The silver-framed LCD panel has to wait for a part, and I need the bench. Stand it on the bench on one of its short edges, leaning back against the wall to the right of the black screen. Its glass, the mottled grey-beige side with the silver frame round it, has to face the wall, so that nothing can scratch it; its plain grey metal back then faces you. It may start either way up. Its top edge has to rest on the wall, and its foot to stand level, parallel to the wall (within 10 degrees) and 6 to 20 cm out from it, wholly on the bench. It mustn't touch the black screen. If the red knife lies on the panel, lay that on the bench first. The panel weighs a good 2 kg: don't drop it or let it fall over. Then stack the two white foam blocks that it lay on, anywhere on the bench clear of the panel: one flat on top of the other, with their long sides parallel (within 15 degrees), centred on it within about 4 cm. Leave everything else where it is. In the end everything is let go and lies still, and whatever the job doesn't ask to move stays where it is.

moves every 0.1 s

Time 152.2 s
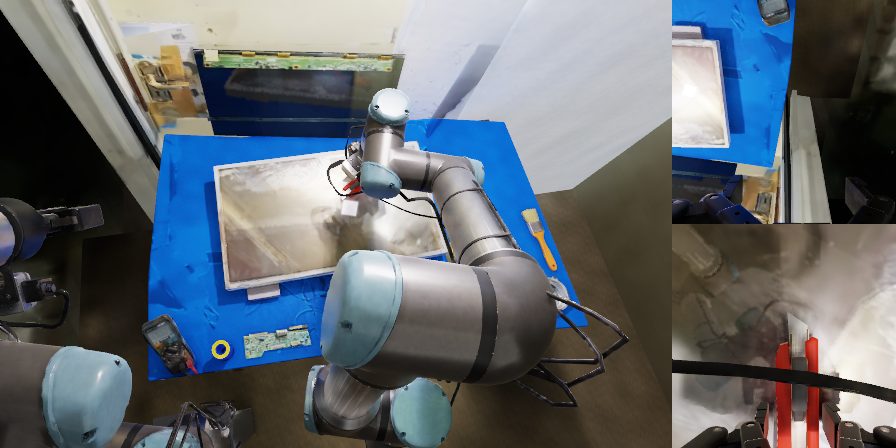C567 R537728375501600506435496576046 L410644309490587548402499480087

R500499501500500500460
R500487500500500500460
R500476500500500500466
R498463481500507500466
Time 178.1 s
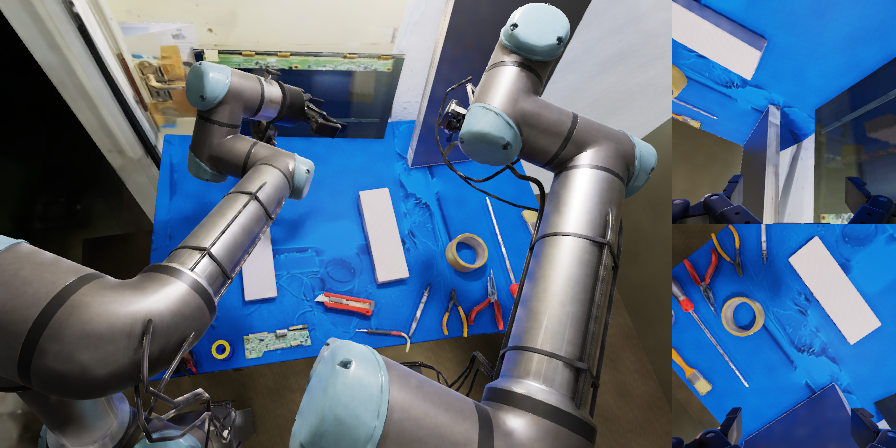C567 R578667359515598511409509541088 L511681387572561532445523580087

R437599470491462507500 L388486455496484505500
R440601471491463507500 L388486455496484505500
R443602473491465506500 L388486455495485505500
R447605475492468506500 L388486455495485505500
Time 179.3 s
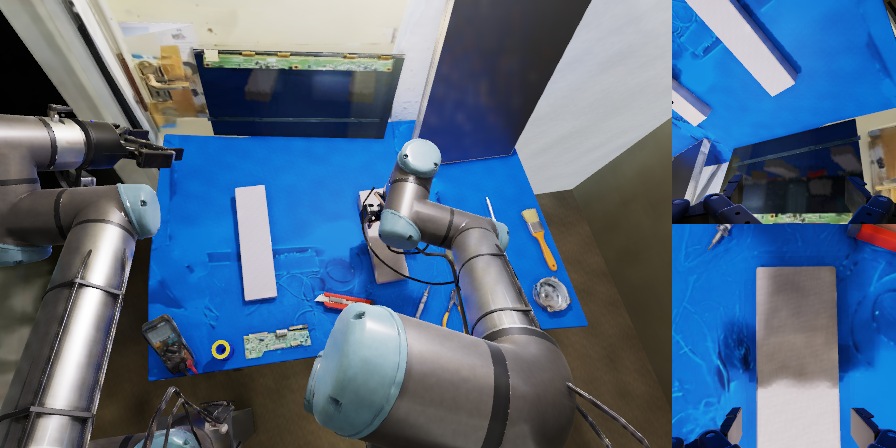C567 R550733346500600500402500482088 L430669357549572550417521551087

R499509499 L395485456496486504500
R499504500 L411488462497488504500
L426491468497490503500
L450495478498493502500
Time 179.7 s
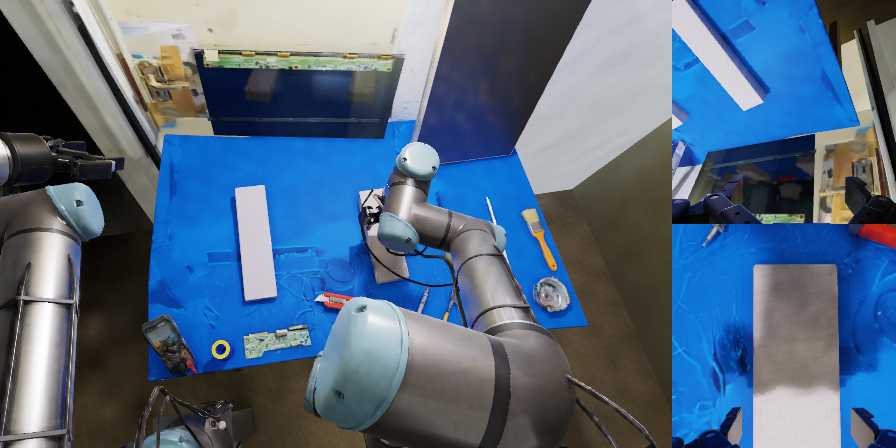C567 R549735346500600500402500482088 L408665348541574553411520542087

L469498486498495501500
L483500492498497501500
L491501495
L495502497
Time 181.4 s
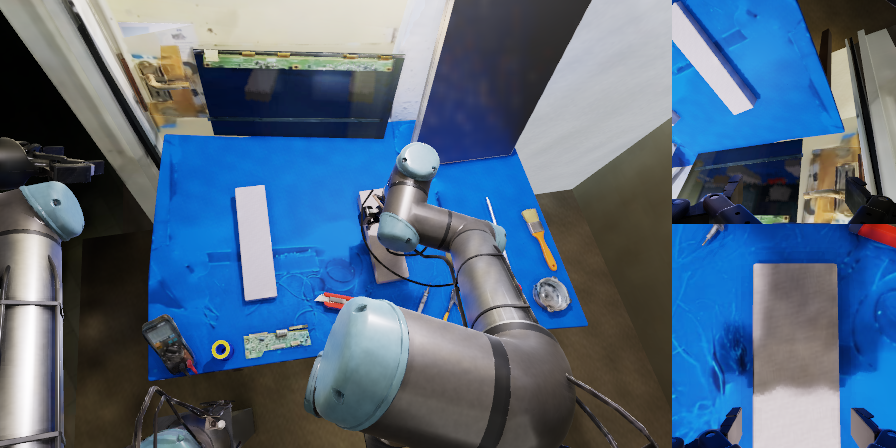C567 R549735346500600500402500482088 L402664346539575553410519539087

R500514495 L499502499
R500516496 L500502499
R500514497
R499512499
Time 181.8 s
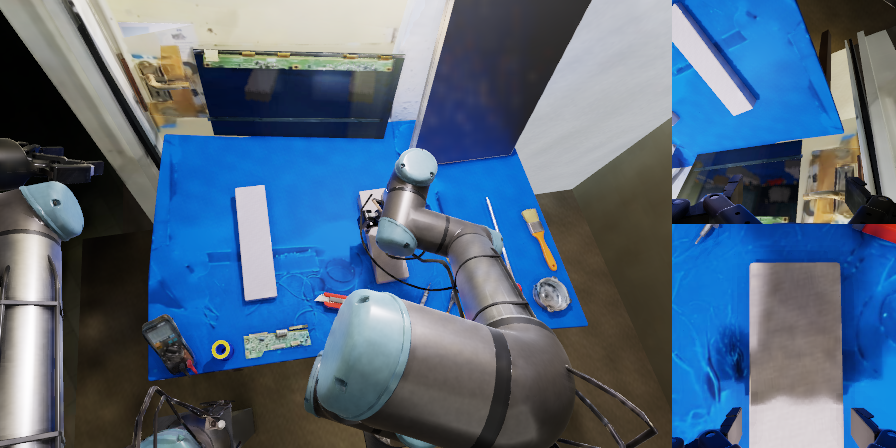C567 R549738345500600500402500482088 L402664345539576553410519539087

R499510499
R500509500
R500508500
R500508500
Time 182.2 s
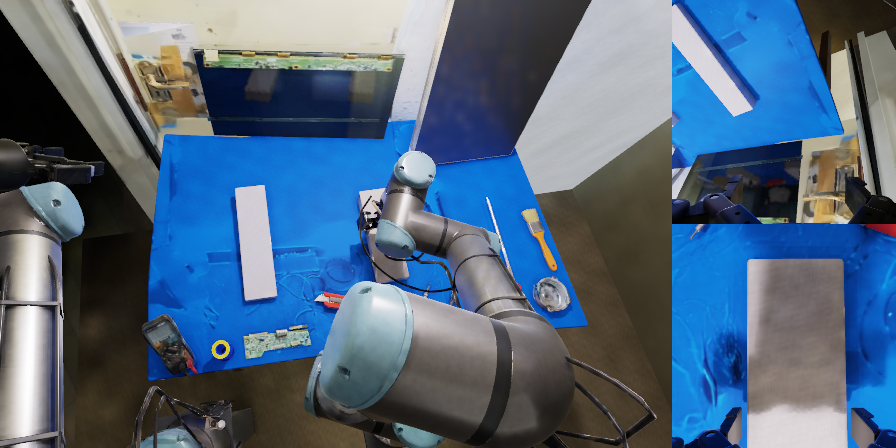C567 R549740345500600500402500482088 L402665345539576553410519539087

R500508500
R499508500
R499506500
R499505499
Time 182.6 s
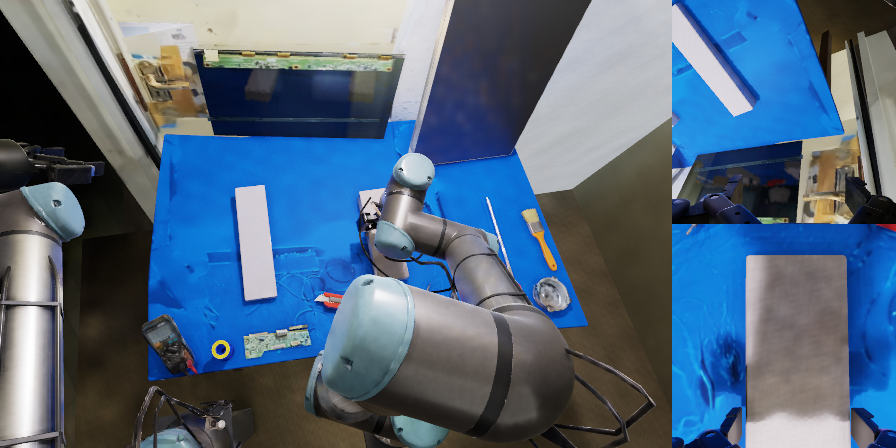C567 R549742345500600500402500482088 L402665345539576553410519539087

R499503499
hold
hold
hold
hold
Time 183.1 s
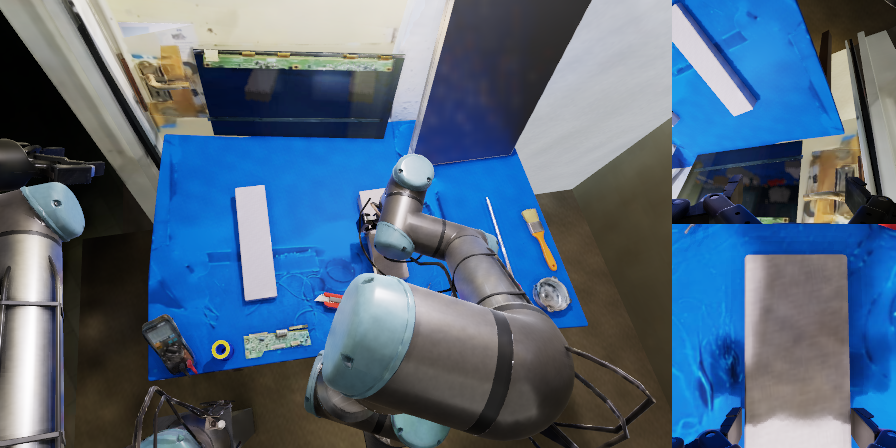C567 R549743345500600500402500482088 L402665345539576553410519539087

R500500500499500500460
R500500500499500500460
R500500500499500500460
hold
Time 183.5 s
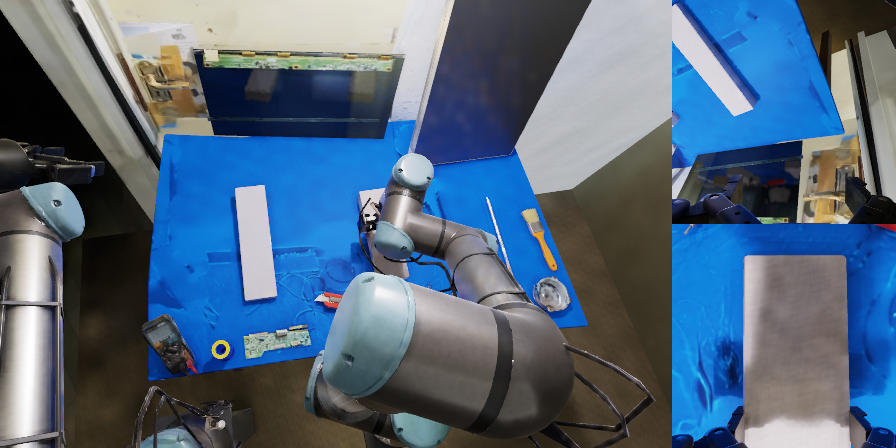C567 R549743345500600500402500482078 L402665345539576553410519539087

R500500501500500499460
R500497498500500500460
R500497499500500500460
R500497499500500500460
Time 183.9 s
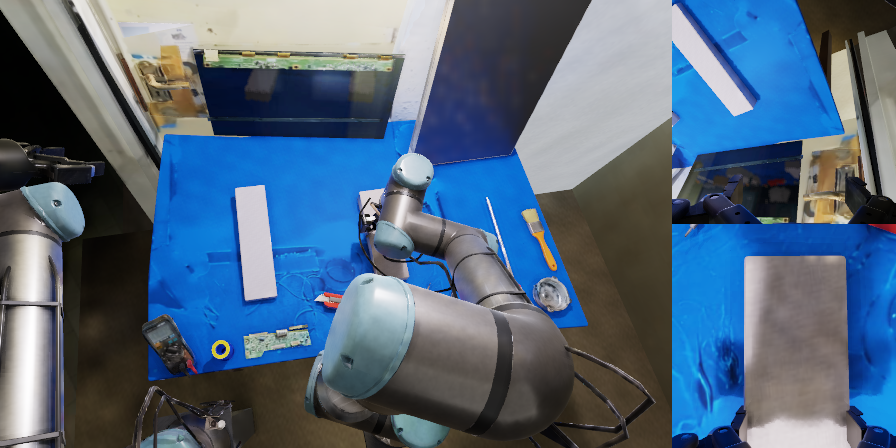C567 R549742345500600499402500482076 L402665345539576553410519539087

R500498499
hold
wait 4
R500487500
R500475501
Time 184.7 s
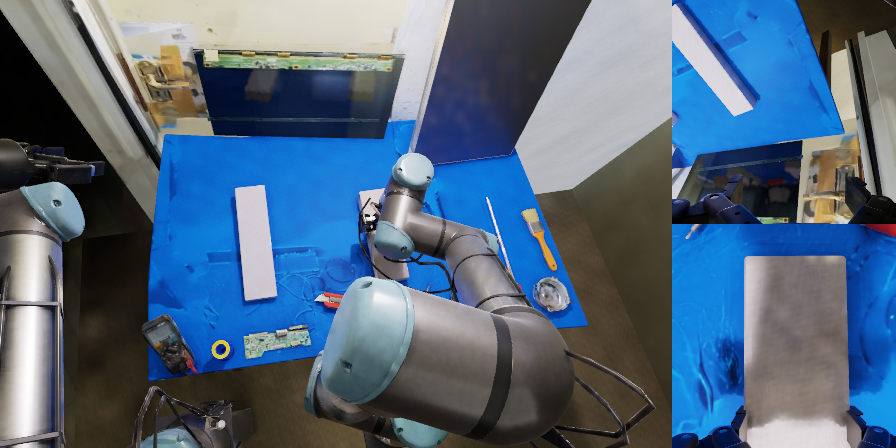C567 R549741344500600499402500482076 L402664345539576553410519539087

R492452500
R485432500
R457436497501500500490
R432445495502500500490
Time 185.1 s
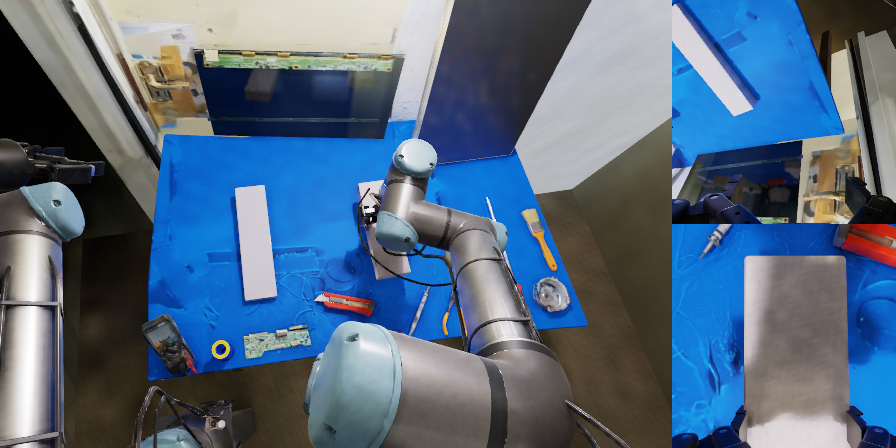C567 R545728344500600500402500482076 L402664345539576553410519539087

R410464493
R395479491503501500490
R387490490503501501490
R383496490503502501490
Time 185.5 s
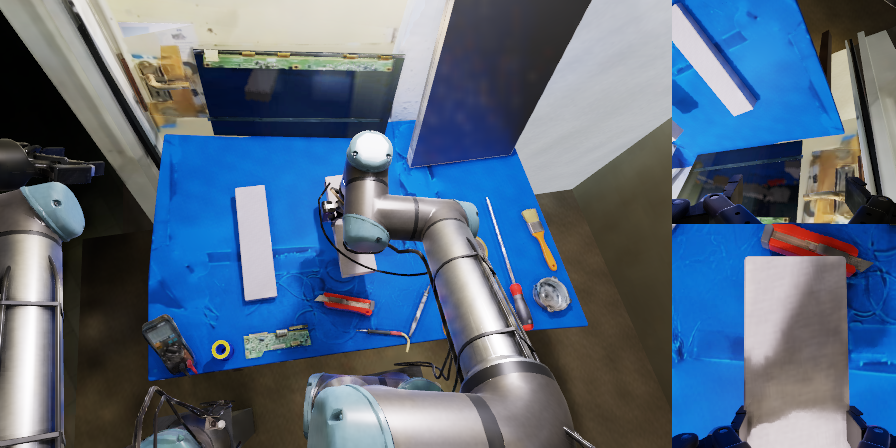C567 R522722343500600502402500483076 L402664345539576553410519539087

R381500490503501501490
R380502490
R379503489502501501490
R379505489502501500490
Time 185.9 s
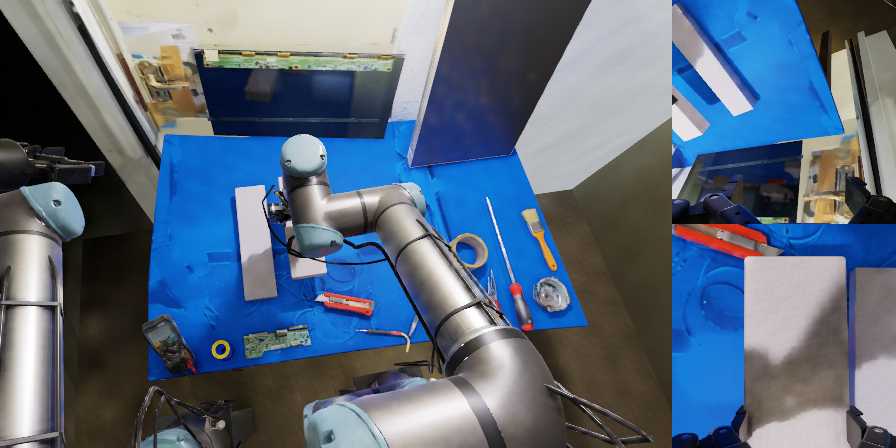C567 R493722341499600504401500483076 L402664345539576553410519539087

R397519491
R415533492502501500490
R443537494
R465537496
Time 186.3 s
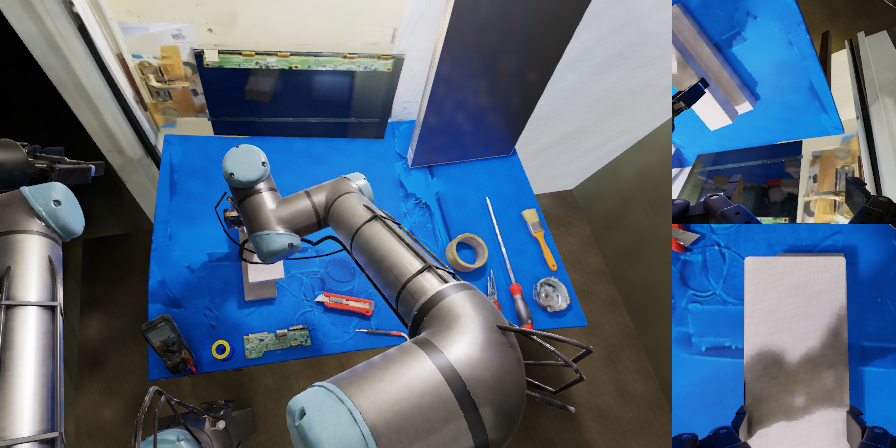C567 R472728339499600506401500484076 L402664345539576553410519539087

R481531498
R491526499
R496519499
R498513499
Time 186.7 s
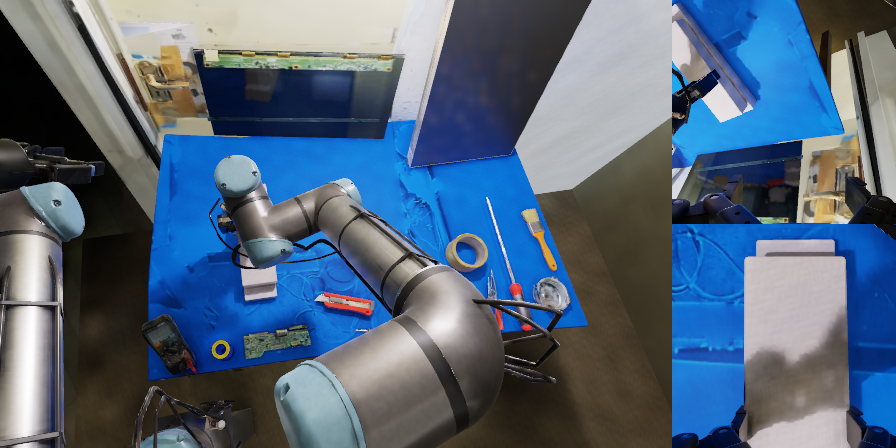C567 R468734339499600506401500484076 L402664345539576553410519539087

R499508500
R499505500
R499503500
hold
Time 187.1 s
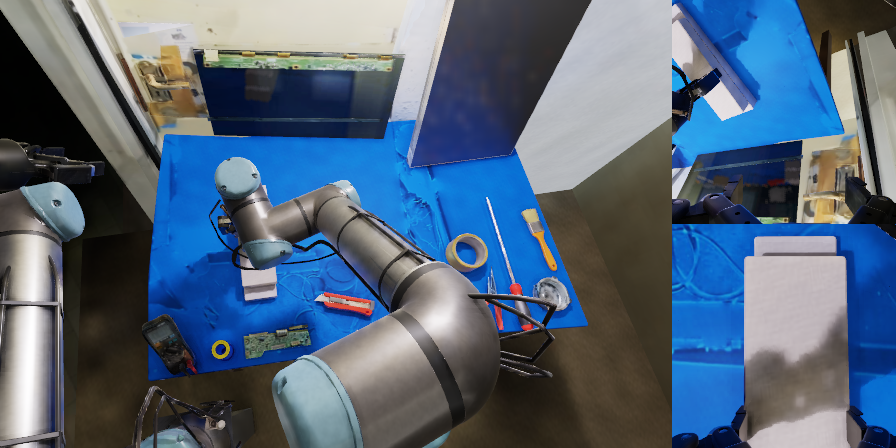C567 R468735339499600506401500484076 L402664345539576553410519539087

hold
hold
hold
R500500499500500500514
R500500499500500500512
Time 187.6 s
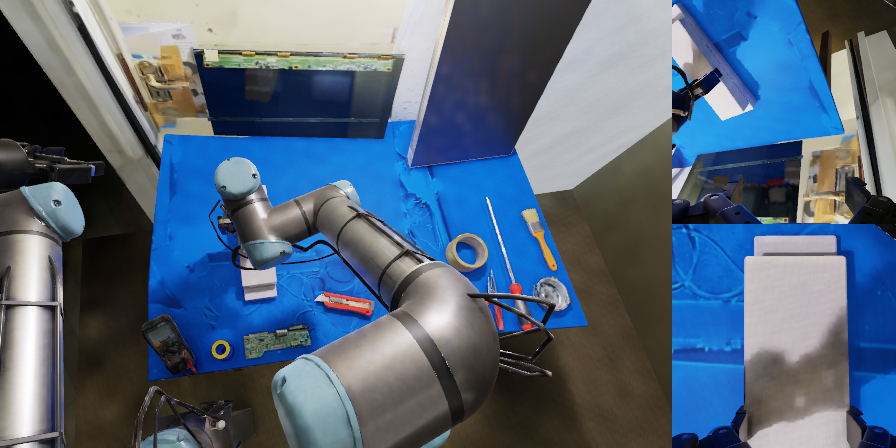C567 R468735339499600506401500484076 L402664345539576553410519539087

R500500499500500500512
R500500499499500500512
R500500499499500500512
hold
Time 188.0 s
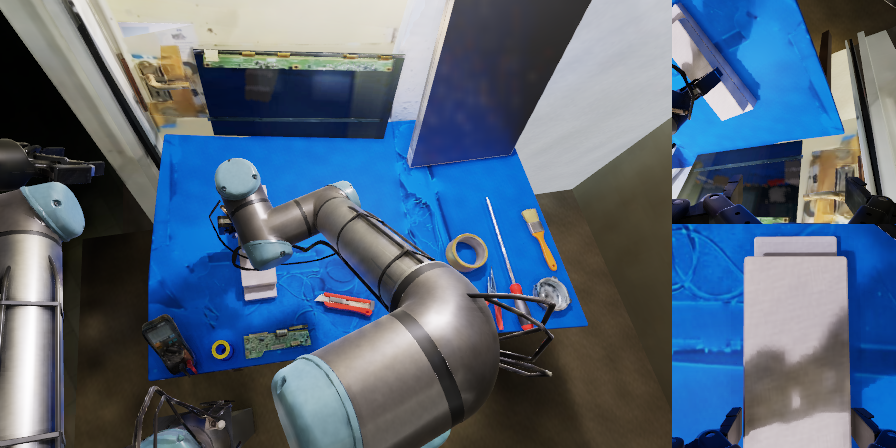C567 R468736339499600506401500484088 L402664345539576553410519539087

hold
hold
hold
hold
hold
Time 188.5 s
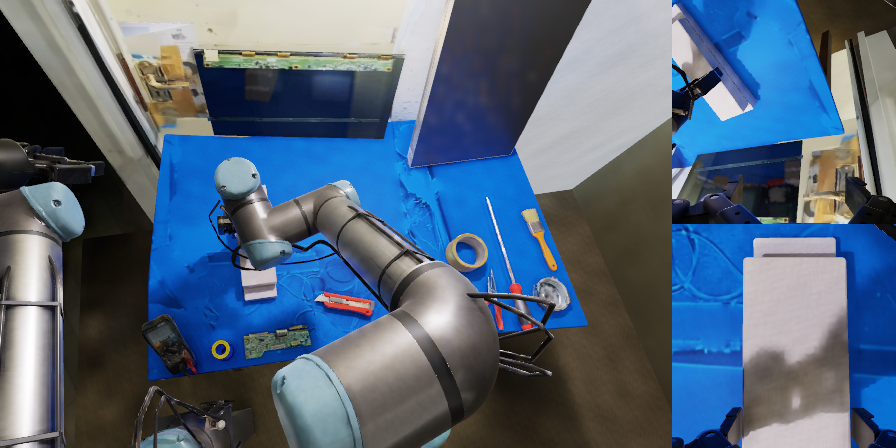C567 R468736339499600506401500484088 L402664345539576553410519539087

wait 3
R500490500
R500480500
R500460500
R500443500
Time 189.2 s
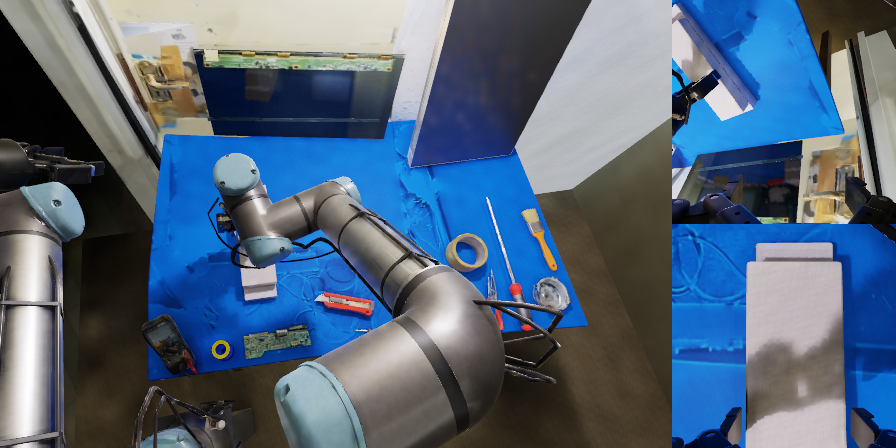C567 R468731339499600505401500484088 L402664345539576553410519539087

R500441500
R500443500
R500458500
R500473500
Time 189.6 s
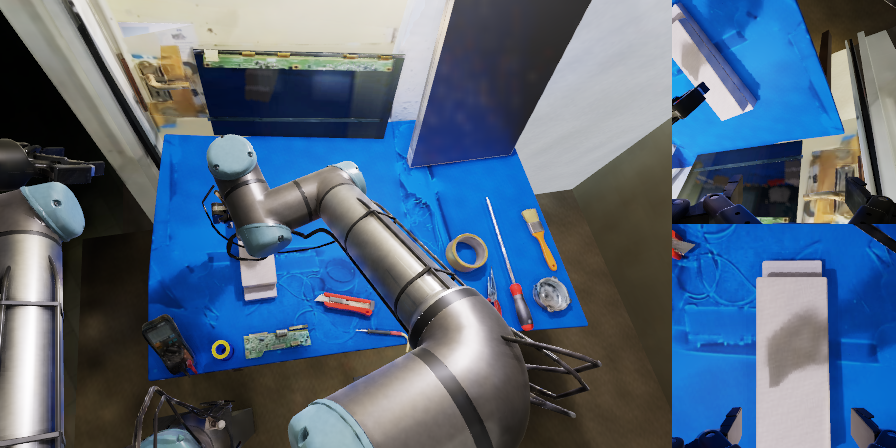C567 R468718339499600505401500484088 L402664345539576553410519539087

R500484500
R500492500
R500496500
R500498500
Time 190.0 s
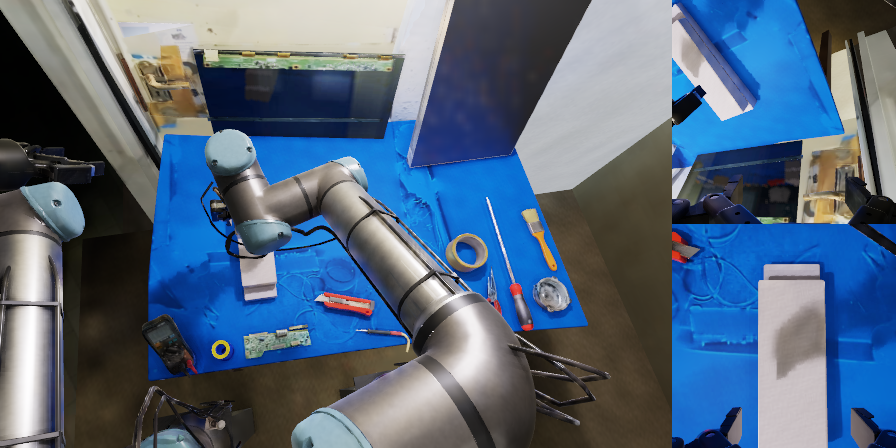C567 R468716339499600505401500484088 L402664345539576553410519539087

hold
hold
hold
hold
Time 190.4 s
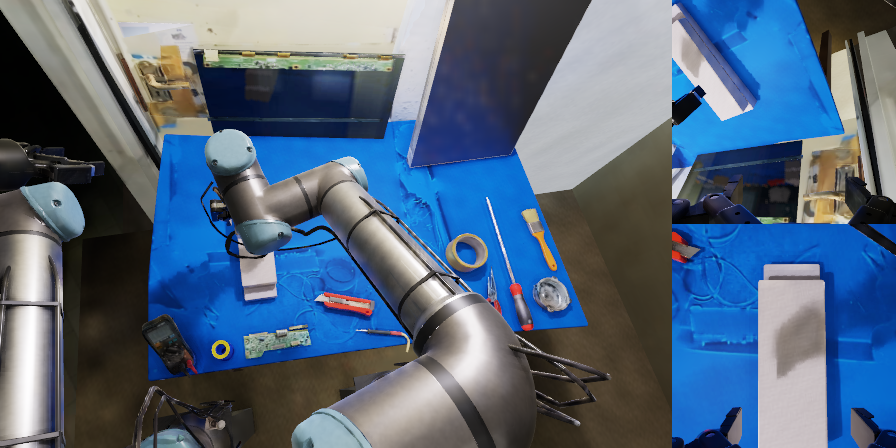C567 R468716339499600505401500484088 L402664345539576553410519539087

hold
hold
hold
hold
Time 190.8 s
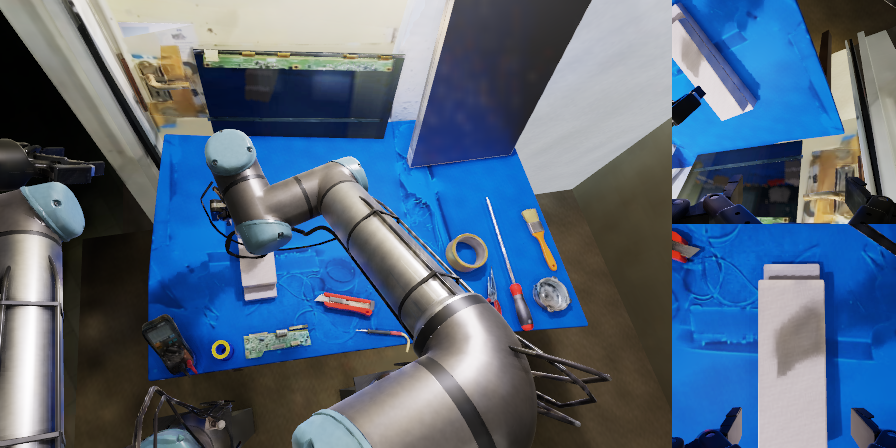C567 R468715339499600506401500484088 L402664345539576553410519539087

hold
hold
hold
hold
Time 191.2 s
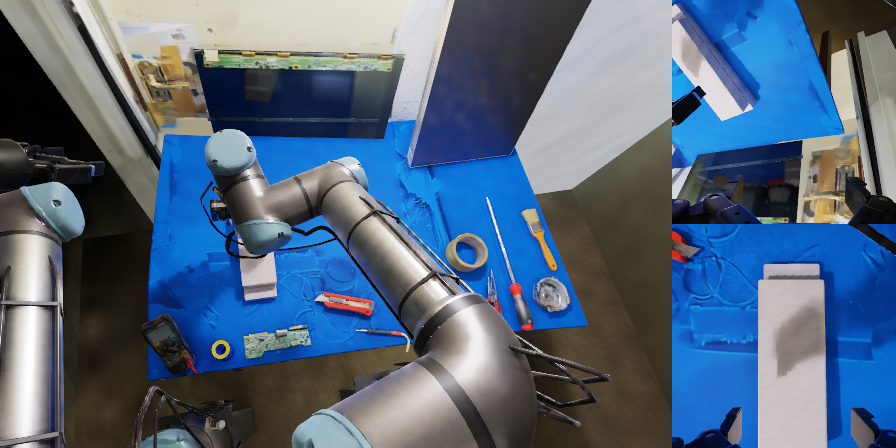C567 R468715339499600506401500484088 L402664345539576553410519539087

done
